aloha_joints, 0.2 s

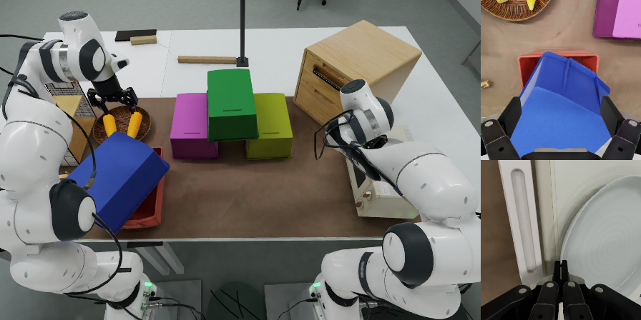R joints 2 -23 -4 -135 -32 103 17, 404 -516 228, -9 -45 -89, -9 -88 46, 3. L joints 0 -7 -2 -100 -1 91 -2, 507 391 353, -2 0 -100, 3 -100 -1, 87. Camera -192 -17 1078, 56 -1 -83, -2 -100 0
[0.004, -0.124, -0.040, -1.739, -0.018, 1.583, -0.026, 0.99, 0.035, -0.406, -0.078, -2.357, -0.563, 1.797, 0.299, 0.03]

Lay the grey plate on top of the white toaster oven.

[0.004, -0.124, -0.040, -1.739, -0.018, 1.583, -0.026, 1.00, 0.024, -0.386, -0.077, -2.352, -0.614, 1.836, 0.333, 0.00]
